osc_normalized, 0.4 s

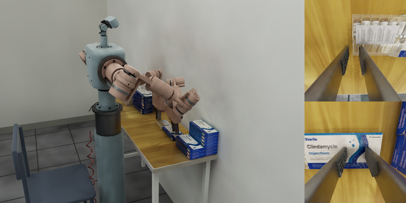R 407 -113 41, 17 -1 -99, -3 -100 0, 38. L 388 121 39, 1 0 -100, -3 -100 0, 21. Camera -383 -1654 871, 35 87 -34, 93 -38 0

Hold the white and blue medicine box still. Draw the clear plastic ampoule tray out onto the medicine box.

[0.001, 0.002, -0.011, 0.000, 0.000, 0.000, 0.12, 0.001, 0.000, -0.042, 0.000, 0.000, 0.000, 0.50]
